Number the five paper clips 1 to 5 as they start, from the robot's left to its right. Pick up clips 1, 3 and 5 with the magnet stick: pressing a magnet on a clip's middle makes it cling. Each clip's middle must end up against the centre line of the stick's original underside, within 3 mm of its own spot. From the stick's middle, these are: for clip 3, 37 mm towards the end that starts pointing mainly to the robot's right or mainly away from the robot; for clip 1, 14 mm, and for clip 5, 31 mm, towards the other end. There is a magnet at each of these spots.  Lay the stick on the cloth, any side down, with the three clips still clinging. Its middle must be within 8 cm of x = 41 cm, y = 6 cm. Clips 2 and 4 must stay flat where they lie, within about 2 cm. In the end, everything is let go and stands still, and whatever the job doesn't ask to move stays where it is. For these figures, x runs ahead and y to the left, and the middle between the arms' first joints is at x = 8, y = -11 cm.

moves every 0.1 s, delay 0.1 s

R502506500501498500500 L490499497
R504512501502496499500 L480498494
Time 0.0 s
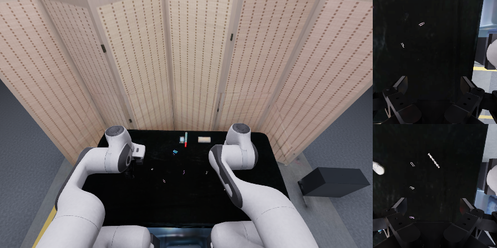C549 R554708352500600498504498400085e558622235 L429707348498600498502498400085e433623230

R511530501502490499486 L463497488
R517547500501484499486 L449496483
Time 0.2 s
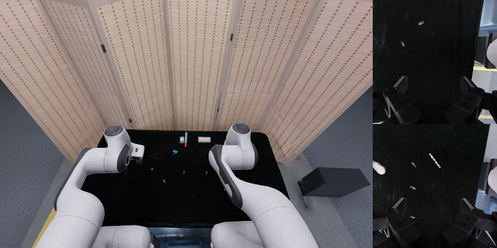C549 R555710353500600500507500400081e558622235 L426707348498600499503499400085e434623230

R525567499500477500476 L438495477
R529581499499473500485 L432495472
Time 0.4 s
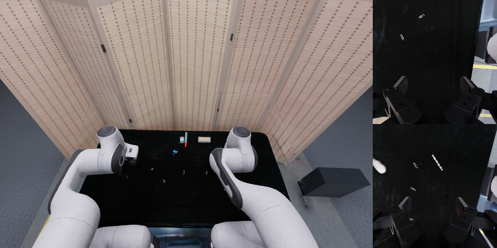C549 R558717353500600502516502401071e559622236 L417706346497600499503499400085e434624229

R531590500498470500473 L428495469
R530593500498469499481 L427495468
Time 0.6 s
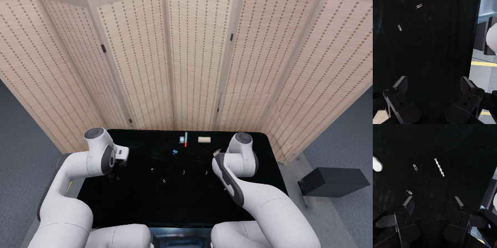C549 R563729353500600502530502404054e560619242 L405705342497600499504499400085e435625227

R528594500497470499476 L428495469
R526594501497471499485 L430494471
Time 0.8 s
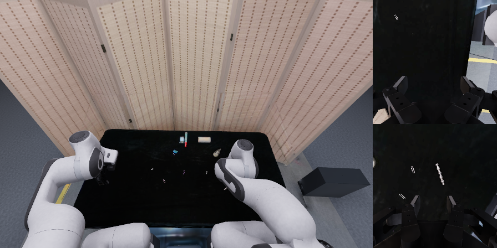C549 R567742353500600503543503410043e561617252 L394704338497600499504500400085e436625226

R522588501497475499487 L435494474
R518581501497479499500 L439494477
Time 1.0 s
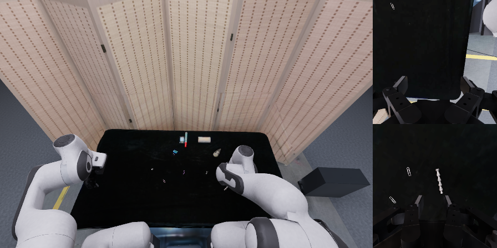C549 R570754354499600503554503416029e562615265 L384703334497600501504501400085e436626225

R513564501497485498500 L449496481497502499500
R508549501497490499500 L457498485497502499500
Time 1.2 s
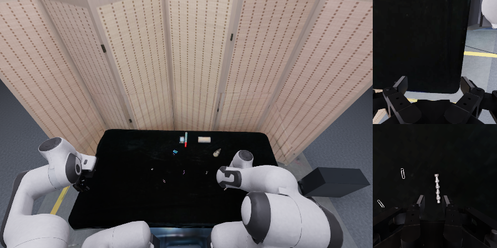C549 R573764353499600502561502421030e563615277 L375702331498600501504501400085e436625226

R505530503497494499500 L473500490496502500500
R503517504498496499500 L485501494496501500500
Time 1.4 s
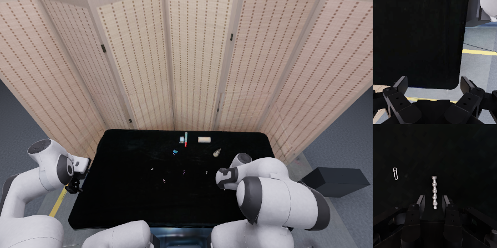C549 R573769353500600501564501423030e562615285 L370702329498600501503501400085e435625227

R503508504 L493501497497501500500
R502505503 L496501497497501500500
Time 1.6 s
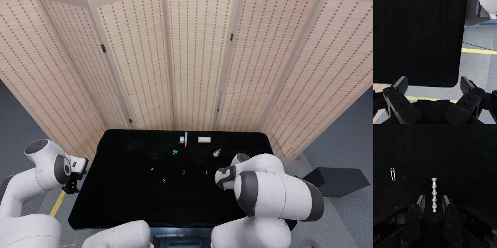C549 R574770353500600500564500424030e562616288 L369702329498600500504500400085e435624228

R501504502 L497501496
R501505501 L497500496
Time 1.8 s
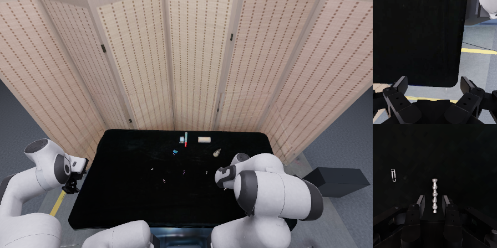C549 R574770354500600501564500424030e562616288 L369702329498600500504500400085e435624228

R501505500 L497500496
R501505500 L497500496
R501505500 L497501496
R501505500 L497501496
R501505500 L498501497
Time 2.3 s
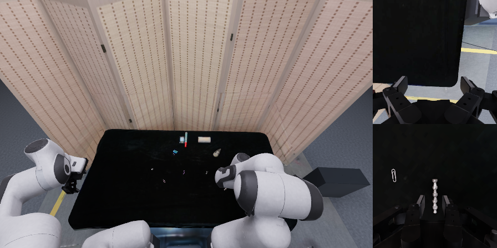C549 R574770354500600500565500424030e562616288 L369702329497600500503500400085e435624228

R501505500 L498500497
R500504501 L498500497
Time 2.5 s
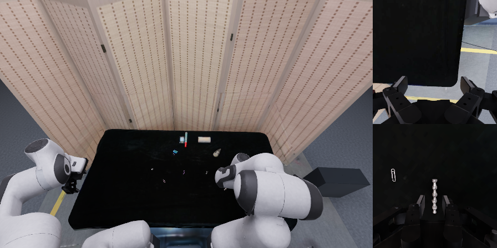C549 R574770353500600500565500424030e562616289 L369702329497600500503500400085e435624228

R500503501 L498500497
L498500497
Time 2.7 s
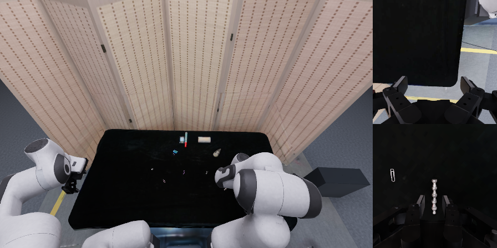C549 R574771354500600500566500424030e562616289 L369702329497600500503500400085e435624228

L498501497
L499501498
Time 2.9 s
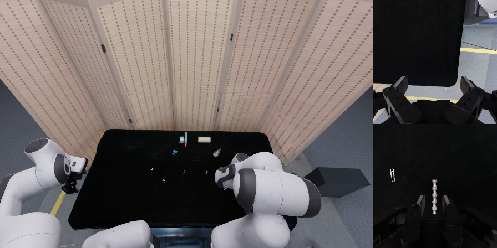C549 R574771354500600500566500425030e562616290 L369702328497600499503499400085e435624229

L499501498
hold
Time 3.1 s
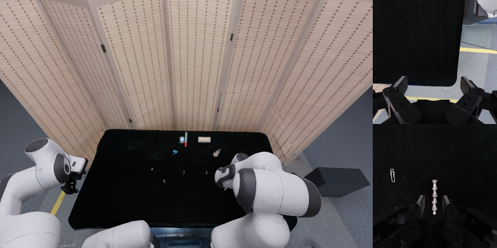C549 R574771354500600500566500424030e561616290 L369702328497600498503498400085e435623229

hold
hold
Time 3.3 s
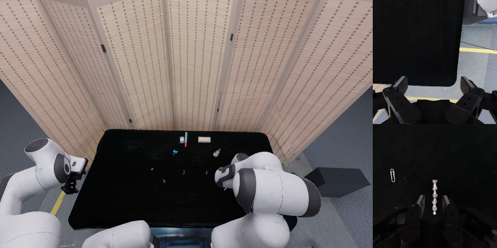C549 R574771354500600500566500424030e561616290 L369702328497600498503498400085e435623229

R501505501
R502509501
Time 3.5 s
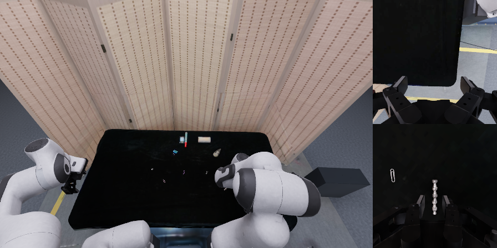C549 R574771354500600500565500424030e561616290 L368702328497600498503498400085e435623229

R502515501
R502519501
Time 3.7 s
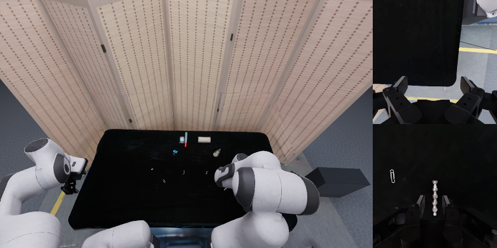C549 R574773354500600501565501424030e561617292 L368702328498600498503498400085e435623229

R501521501
R499521501
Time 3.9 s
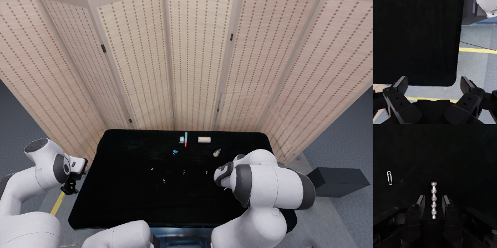C549 R575775354500600501565501424030e560618296 L368702328498600498503498400085e434623229

R498519501
R499516501
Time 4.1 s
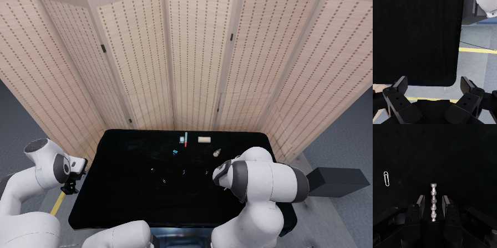C549 R574778354500600500565500424030e559619300 L368702328498600498503498400085e434623229

R500512500
R500508499
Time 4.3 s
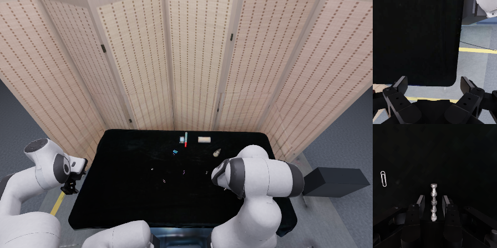C549 R574780354501600500565499424030e559621303 L368702328498600498503498400085e434623229

R499505499
R499502500
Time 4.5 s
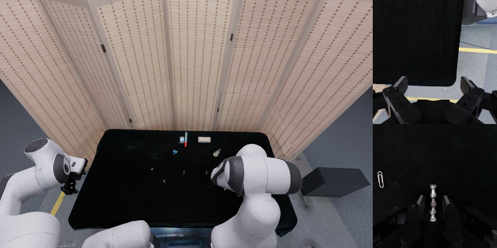C549 R575781353501600500566499424030e559621304 L368702328498600498503498400085e434623229

hold
hold
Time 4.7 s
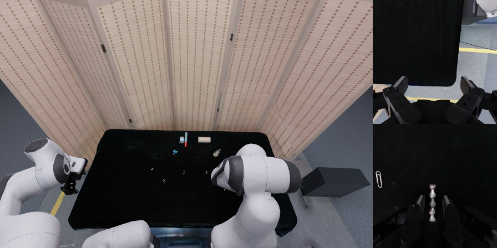C549 R575782353501600500566499425030e559621305 L368702328498600498503498400085e434623229

hold
R498499501
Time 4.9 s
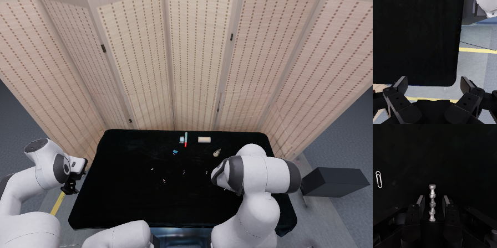C549 R575782353501600500566499425030e559621305 L368702328498600498503498400085e434623229

hold
hold
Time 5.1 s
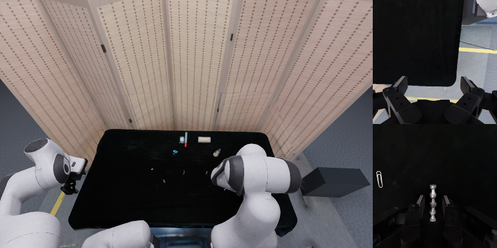C549 R574782353501600500566499424030e559621305 L368702328498600498503498400085e434623229

hold
R499499500501500501470
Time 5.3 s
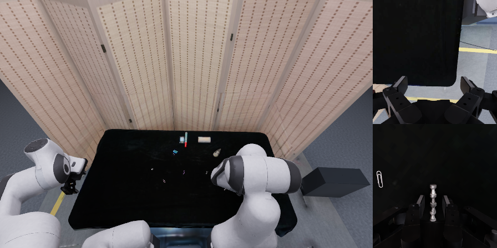C549 R574782353500600500566499425030e559621305 L368702328498600498503498400085e434623229

R500499500501500501470
R500499500500500500474
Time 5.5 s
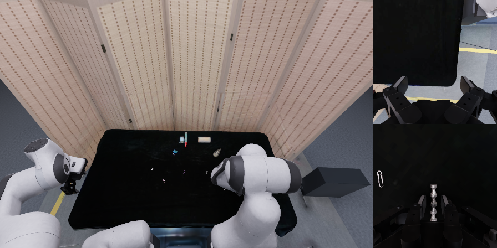C549 R574782353500600500566500424017e559621305 L368702328498600498503498400085e434623229

R500499499500500500483
R500499499500500500490
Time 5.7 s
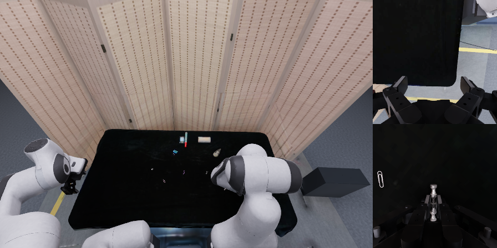C549 R574782353500600500565500424010e559621305 L368702328498600498503498400085e434623229

R500499499500500500490
R500499499500500500490
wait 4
R500493499
R500486499
R498471507500494500490
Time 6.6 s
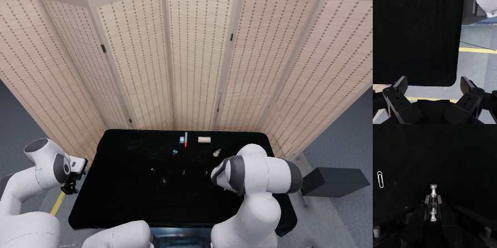C549 R575781354500600501566500425010e559621304 L368702328498600498502498400085e434623229

R493457514499489500490
R485461531499475501490
